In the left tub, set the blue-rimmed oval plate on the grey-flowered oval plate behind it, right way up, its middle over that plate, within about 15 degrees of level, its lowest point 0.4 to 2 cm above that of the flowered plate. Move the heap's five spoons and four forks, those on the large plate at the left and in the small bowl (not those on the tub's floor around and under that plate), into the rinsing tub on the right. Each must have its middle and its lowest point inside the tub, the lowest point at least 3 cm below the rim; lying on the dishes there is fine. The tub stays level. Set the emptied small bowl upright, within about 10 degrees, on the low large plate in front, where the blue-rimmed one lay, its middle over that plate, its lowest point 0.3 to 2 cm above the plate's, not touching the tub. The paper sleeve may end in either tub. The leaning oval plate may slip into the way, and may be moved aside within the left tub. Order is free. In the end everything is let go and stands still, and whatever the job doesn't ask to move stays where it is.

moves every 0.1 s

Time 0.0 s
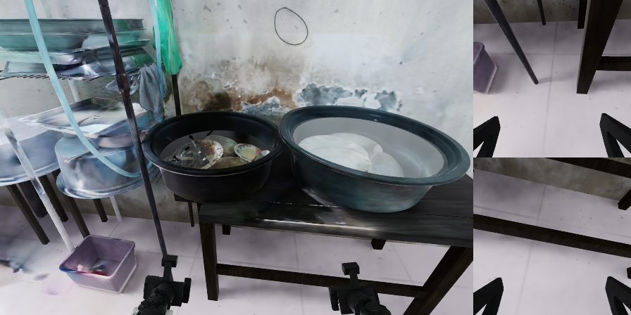C530 R593691358511562578599484500089e582657207 L450685362496561579599511497089e454657211 E501534

B500500498 E541620
L497500499 E540620
L497500500 E520574
L497500500 E501516
hold
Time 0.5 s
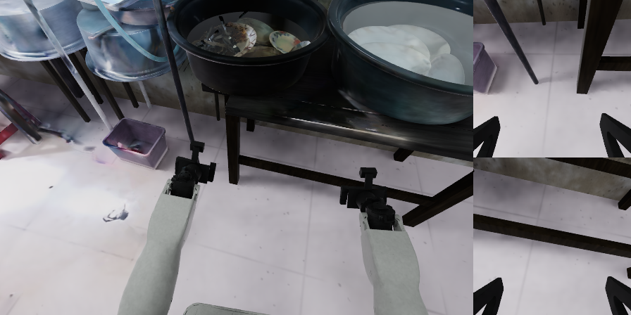C555 R607686346521562576598484487089e576653198 L466681370506561579598511484089e450653218 E508555

R498496494 L497495494
R496492488 L496491487498500500500
R493484475 L491482474496499500500
R491481463 L487476465496499500500
R489473453 L485466456495499500500
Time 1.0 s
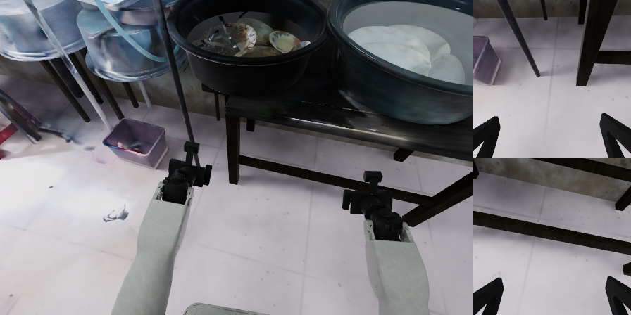C555 R604678337521561576598484487089e575652189 L463672359505565576598511484089e446652212 E508555

R487468448 L484461449493499500500
R487461448 L484453451493498500500
R492475468 L488468472495499501500e375456510
R493470471 L487457469492500502500e361448524
R494458470 L485435462489499501500e352434536
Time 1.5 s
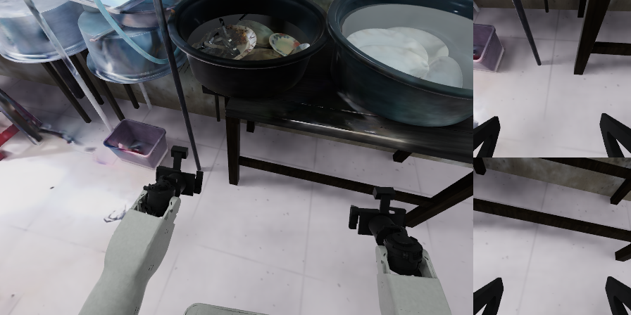C555 R599661318521562576598484486089e572645172 L459659349506567574599507486089e426644207 E508555

R492442465 L483416454487499502500e349422545
R494442470 L485400452484499502500e356407551
R498448481502500500500 L486386452485503500500e364392549
R499460487499500500500 L490401455485503502500e388397542
R500479493e558455487 L493422459485503504500e412409534
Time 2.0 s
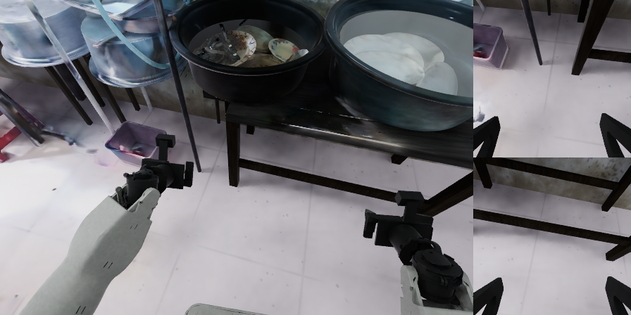C555 R598649307521560577598485485089e576647162 L456647343506570571599503488089e403639213 E508555

R500491497497499499500e554456489 L496446464485501505500e436423524
R502472495e541459494 L496440471488505503500e441422524
R504474495 L497455481491504502500e463439516
R502480498 L496471491495501503500e485456507
R499494499 L498485499497498504500
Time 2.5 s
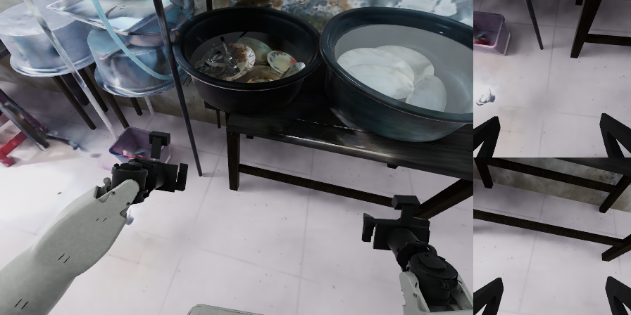C555 R599648308521561576598484486089e589638161 L455636337505579561599505486089e387621222 E508555

R501473494e510464495 L499468500498501499500
R501470495e513463495 L502470498498501498500
R500477500 L496476503500499502500
R502493500 L498489503498496503500e513480496
R501473497e508462496 L502471499497500498500e503468500
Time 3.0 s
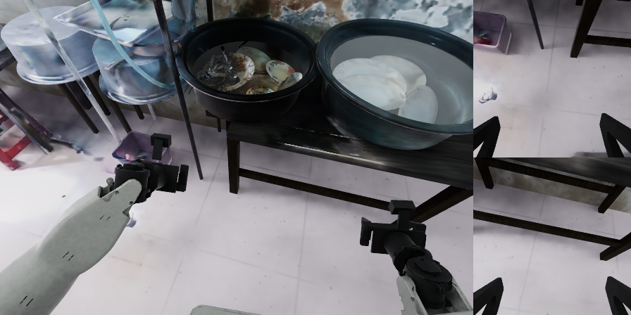C555 R595655306521562575598484486089e588638158 L452642337507581559599502485089e383624222 E508555

R501471497e510456496 L501470498497500499500e501462500
R501477500e509454495 L496477501498498503500e506464498
R502493500e504455495 L498489502497496505500e515472495
R501473495e504455495 L502469498497500499500e498457502
R501470496e504455495 L502467499497500499500e502460501
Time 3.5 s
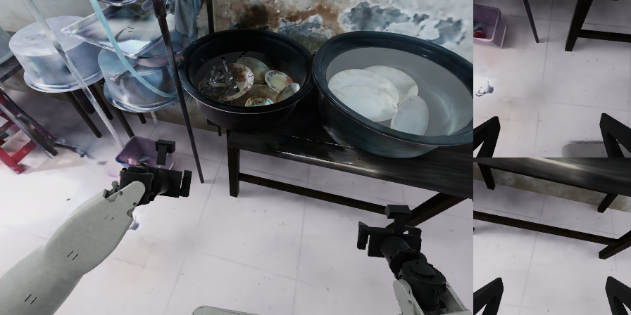C555 R597657306520562576598484486089e594637157 L454645335508583555599501484089e386624222 E508555

R501478499e504455496 L496475504499498503500e509466498
R502494499e503456497 L499489503497495504500e518475494
R501471497e503456497 L503471496496500498500e494453504
R502469497e503456497 L501468497497500499500e501459500
R501477500e503456497 L495473502498499502500e507464498
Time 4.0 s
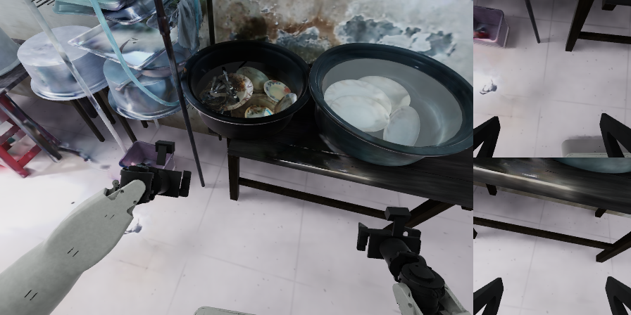C555 R599662306520561576598484486089e599637157 L454649337506584554599502486089e386624223 E508555

R502494499e502457498 L498485503497496503500e517473495
R501471496e502456497 L503470497496500498500e489448508
R502469497e502456497 L501469497496500499500e446396539
R501477500e503466498 L495472501497498502500e420355575
R502494499e503477499 L490480506498496505500e426358583
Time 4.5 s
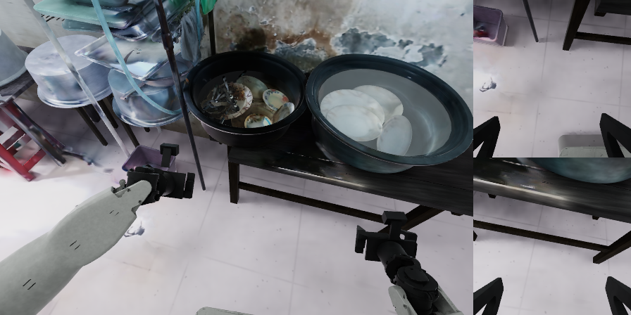C555 R597665304521561576598484486089e599633155 L456651335508585551599499485089e378616228 E508555

R501471496 L487464503495495505500e427336593
R502443495e508483498 L479445502492494505500e433322590
R503426495e511480499 L470425502491493503500e438309584
R502452497e514489501 L464436501490490505500e444318578
R500456497e514488502 L455422499488489504500e445307570
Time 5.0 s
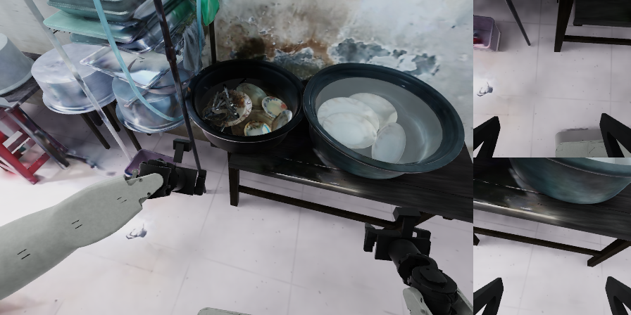C555 R603656301521561576598483487089e607633152 L469650334512586549598498479089e376604241 E508555

R501473496e515497503 L452434497488486506500e450314566
R500456496e519495504 L445418495486486504500e451307555
R502467497e522493504 L441432496486483506500e456318552
R502455496e525492506 L436417497485484503500e455320537
R501468497e526491505 L433430496485483504500e458330533
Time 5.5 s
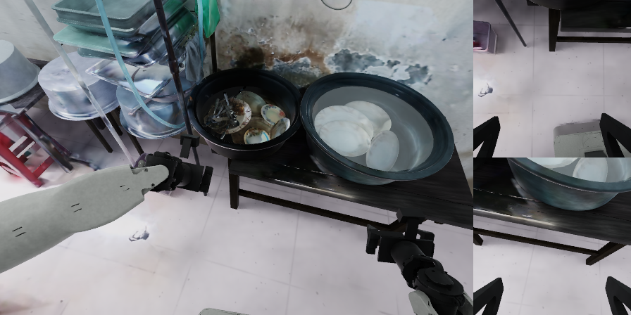C554 R606649303520562576598484487089e614626155 L476642337514587547597497475089e377590254 E508555

R500481498e526490504 L431442496485480507500e462341530
R502467497e522492505 L430428497484482503500e461345518
R503471496e520492504 L430440496485481503500e465355516
R498480499e520491504 L430450496485479506500e468365514
R503469498e516490504 L430434496484481502500e467366504
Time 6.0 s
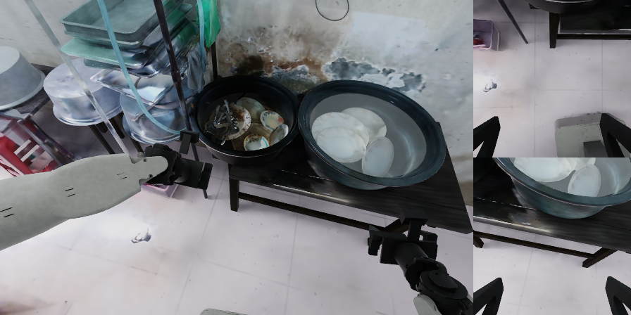C556 R601657296520561577598483488089e616631149 L469648331513589544597498475089e369589253 E508555

R501473496e517485503 L432441496485480502500e471372504
R499478500e518483504 L432450498486479503500e474380503
R502493500e514484503 L435460497487479505500e478389504
R502473497e512481502 L438443497486481501500e476389496
R501469498e513478502 L441450498487481501500e479396497
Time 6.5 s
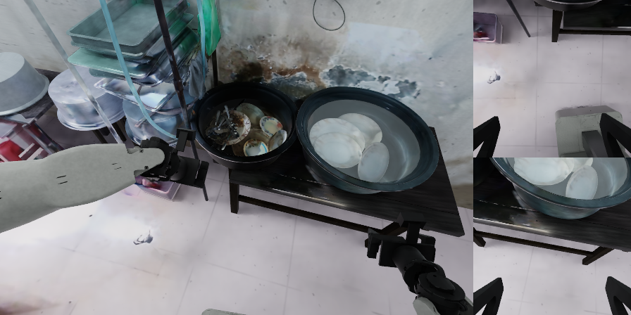C555 R601657300520563575598484487089e620625155 L467643336511591539597499476089e367576263 E508555

R499478500e512477502 L443459499488480504500e482404498
R502471497 L446440498486482499500e481401491
R502473496 L449445498486482499500e484404494
R500478499 L452453500489482503500e487411495
R500481498e510465502 L455451501489484500500e488416494
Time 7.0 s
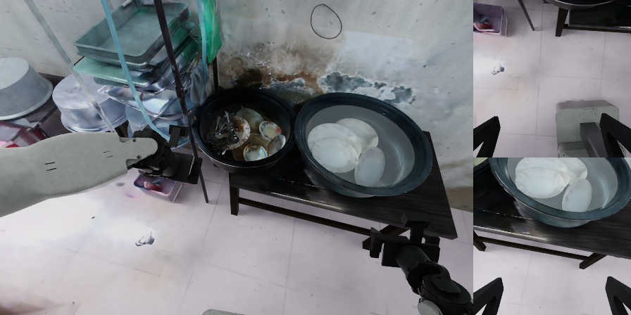C555 R598652299521562576598484486089e620619155 L460637336508594534598499480089e362564267 E508555

R502484498e510464502 L459463500489484502500e491426497
R502473499 L463460500489486500500e492430496
R501481499 L468468501491486502500e495437499
R500489499 L473477503493488502500e496452499
R500496499 L478487503495490502500e497468499
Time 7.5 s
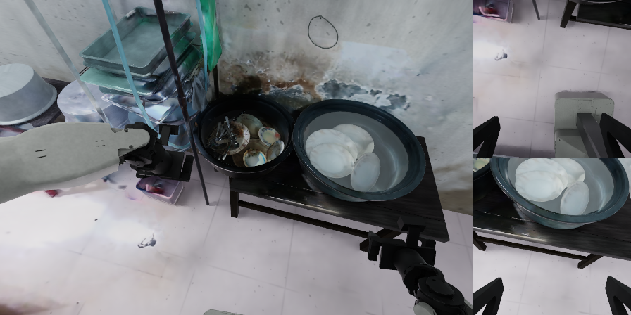C555 R604658299521561576598483487089e627620155 L458640335505596528599499488089e366560266 E508555

R500498500 L483494503497492501500e497481499
L489495503498495501500e498488498
L495493505
L499493504
L500497501
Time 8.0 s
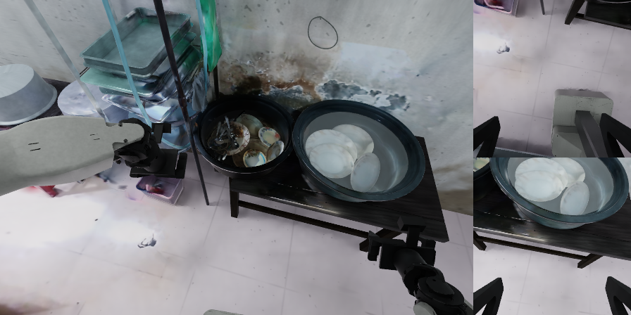C555 R604658299521562576598483487089e627620155 L454640336503597526600499494089e365557266 E508555

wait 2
L500499500500500500500 B504498500
B509496499
B514495499
B517493499
B518493498
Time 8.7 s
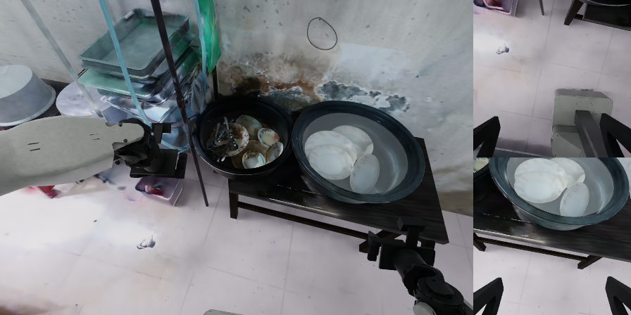C555 R604658299521562576598483487089e627620155 L454640336503597526600499494089e365557267 E508555

B518492498
B518492498
B518492498
B519492498
B519492498
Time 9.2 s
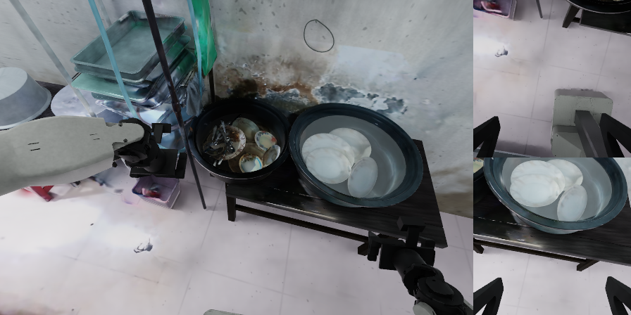C555 R602658297521562576598483487089e626619153 L452639334503597526600499494089e363556263 E508555

B519492499
B519492499
B518492498
B518492498
B518492498
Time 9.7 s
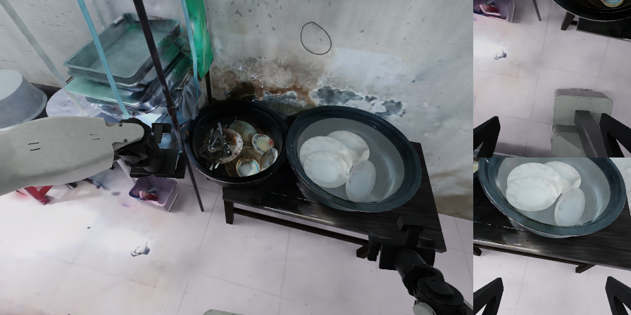C555 R601659294521562576598483486089e623620149 L452640332503597526600499493089e362557262 E508555

B518492498
B519492498
B519492498
B519492498
B518492499
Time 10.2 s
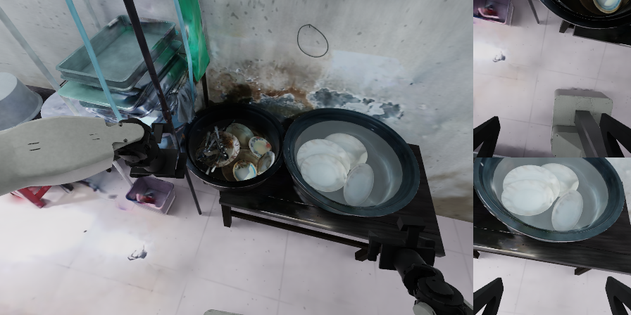C555 R601659300519562576598483489089e627621157 L451641334502597526600499496089e363557263 E508555

B518492499
B518492498
B518493498
B519493498
B519492498
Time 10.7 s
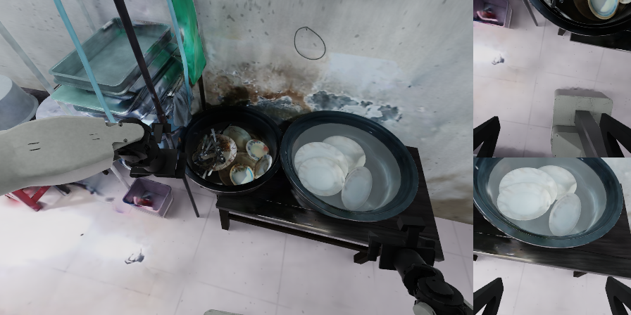C555 R603659304520562576598483487089e627621161 L453641340503597526600499494089e364558270 E508555

B519492498
B519492499
B518492499
B518492498
B518492498
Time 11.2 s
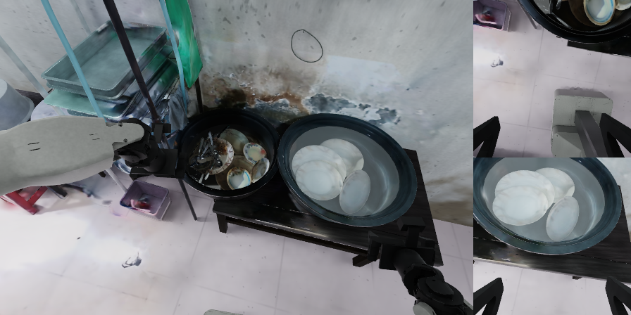C555 R600655298521562576598483487089e624617154 L451637334503597526600499494089e362553264 E508555

B518492498
B519492498
B519492498
B519492498
B518492499
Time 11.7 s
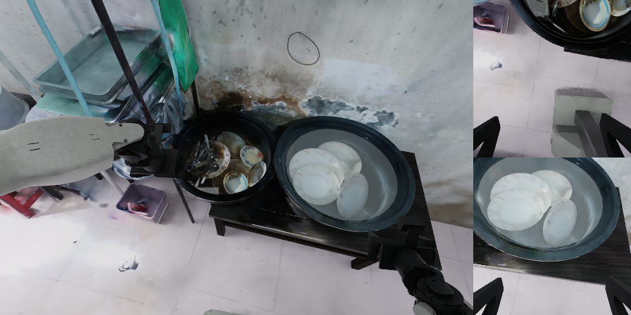C555 R600658298520562576598483488089e625619154 L451639333503597526600499495089e362556262 E508555

B518492499
B518492498
B518492498
B519492498
B519492498
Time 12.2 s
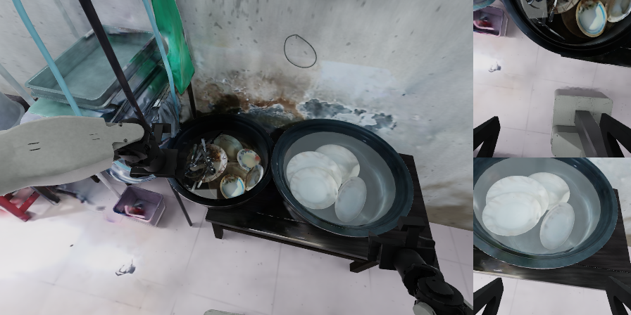C555 R601658301521562576598483487089e625619157 L452639338503597526600499494089e363556267 E508555

B519493498
B519493499
B518493499
B518492498
B518492498
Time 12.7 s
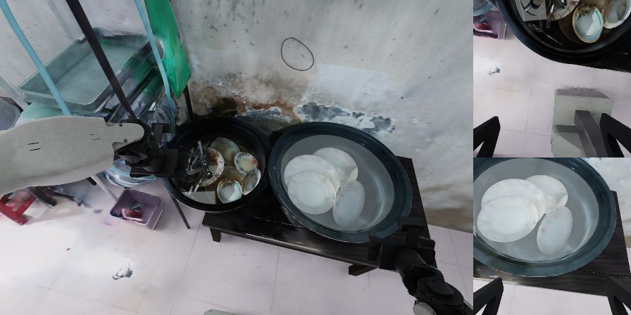C555 R601659299520562576598483488089e625621155 L451641335503597526600499495089e362558264 E508555

B518492498
B519492498
B519492498
B519492498
B519492499
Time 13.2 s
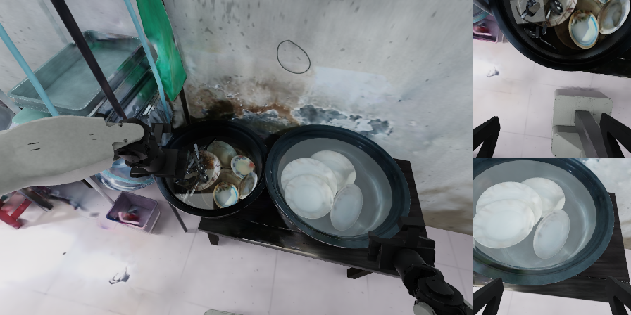C555 R601659298521562576598483486089e623621154 L452641336503597526600499493089e362557267 E508555

B518492498
B518492499
B518492498
B518492498
B519492498
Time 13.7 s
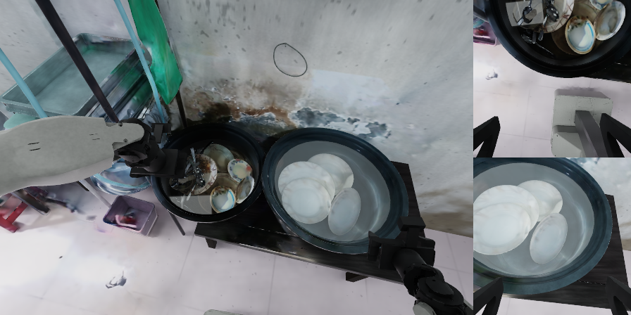C554 R600657302520562576598483488089e625619158 L451639337503597526600499495089e362555267 E508555

B519492498
B519492498
B519492499
B518492499
B518492498
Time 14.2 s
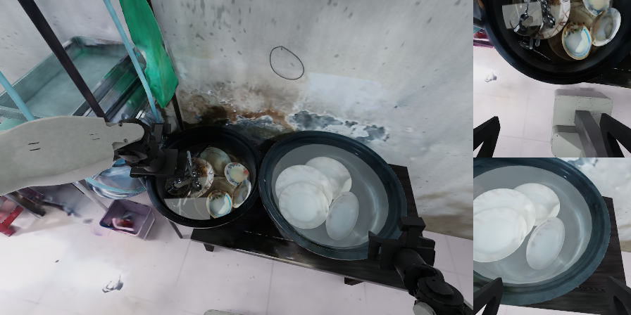C555 R601656301521562576598483487089e624618157 L452638338503597526600499494089e363555268 E508555

B518492498
B518493498
B519493498
B519493499
B519492499
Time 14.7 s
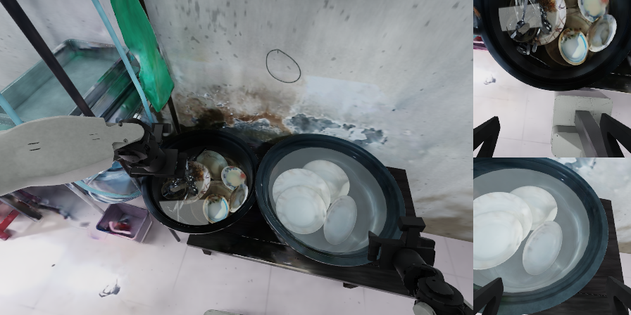C555 R602658301520562576598483487089e626619157 L453639337503597526600499494089e364556266 E508555

B518492498
B518492498
B518492498
B518492498
B519492498
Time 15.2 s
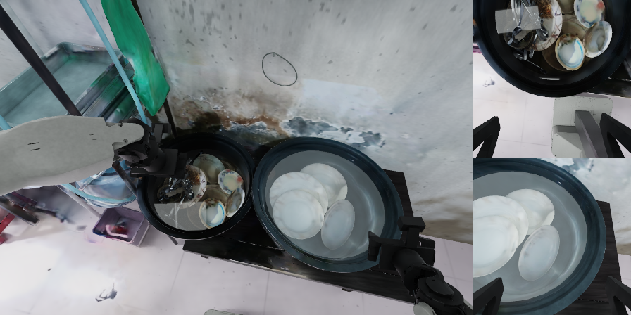C555 R603660301520562576598483488089e628621157 L454641337503597526600499495089e365558266 E508555

B519492498
B519492498
B519492499
B518492499
B518492498
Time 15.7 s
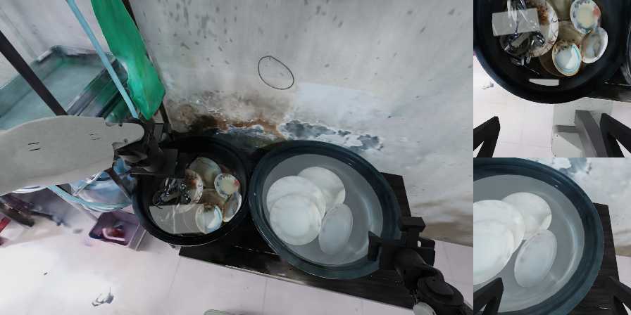C555 R602657297521562576598483486089e624619153 L452639335503597526600499493089e363556265 E508555

B518492498
B518492498
B519492498
B519492499
B519492498
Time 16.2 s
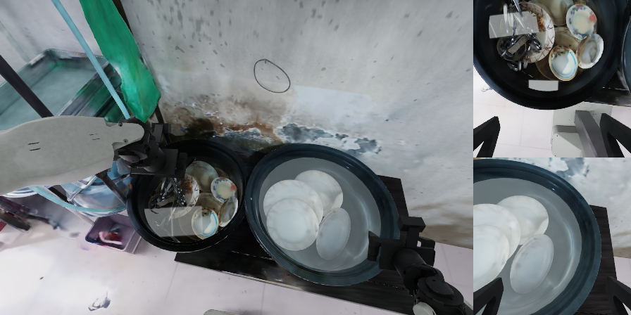C555 R601660299521562576598483487089e624621155 L452641336503597526600499494089e363558266 E508555

B519492498
B518493498
B518493498
B518493499
B518492499
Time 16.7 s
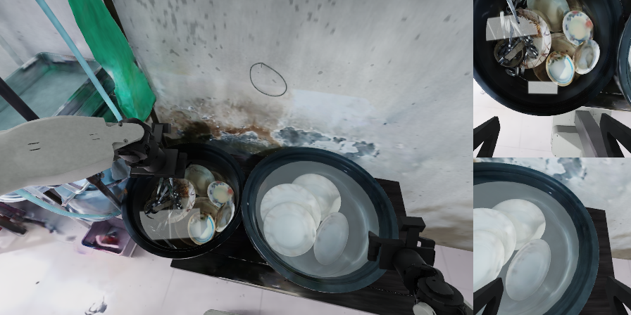C555 R600660299521562576598483487089e624622155 L451642336503597526600499494089e362558266 E508555

B519492498
B519492498
B519492498
B519492498
B518492499
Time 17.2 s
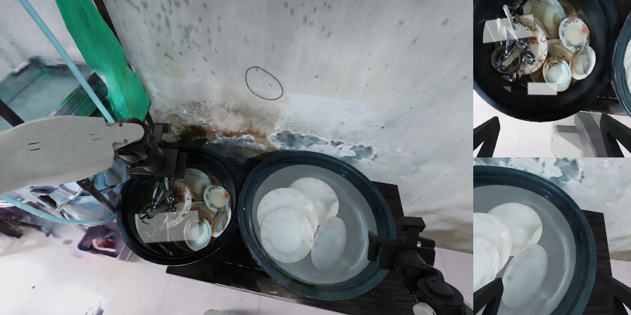C555 R602655305520562576598483487089e626617161 L452637341503597526600499494089e364553270 E508555

B518492498
B514494499
B509496499
B505498499
hold
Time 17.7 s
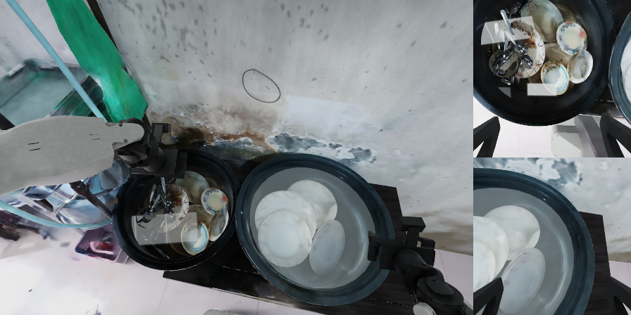C555 R601658300520562576598483487089e625620156 L452640336503597526600499494089e363556265 E508555

hold
hold
hold
L497506502500498500460
L494513504500497500460
L488529507500493500460
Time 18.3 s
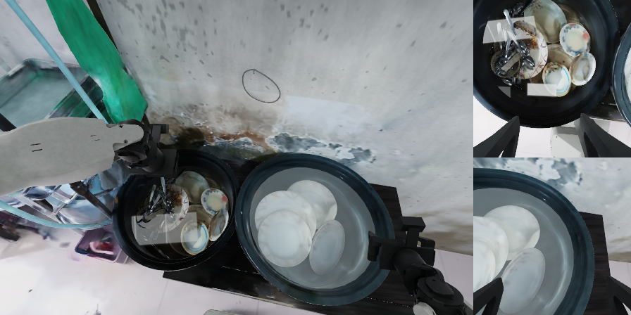C555 R601658300520562576598483487089e625620156 L449643337502596526600499498046e363558265 E508555

L485540509501491501475e503520500
L481554510501489501490e505527502
L477567512501487501500e508533503
L470583515501483501500e511538506
L465595517501481502500e514544507
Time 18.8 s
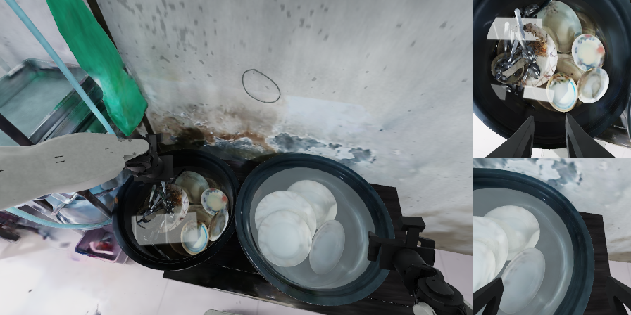C555 R601658300520562576598483487089e625620156 L443659343497596528599499512028e365565267 E508555

L462603518501479502500e518550508
L460609520502478502500e522556508
L459614520502477502500e525561507
L457618519502476502500e529566506
L458619518502476502500e532569505
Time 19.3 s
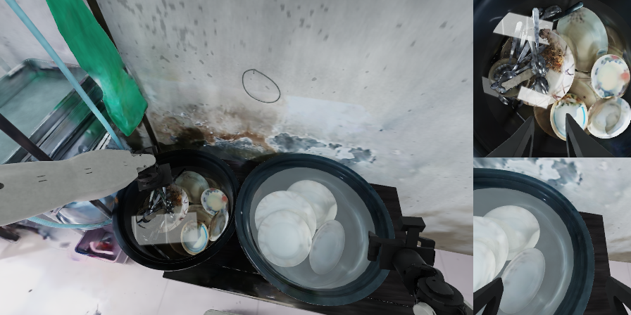C555 R601658300520562576598483487089e625620156 L433683351491595530595500531028e370578269 E508555

L458619517502476502500e536571504
L462614515502479501500e538569504
L467609512501483501500e540567503
L473597508500488501500e539561501
L481583505499493501500e537554500
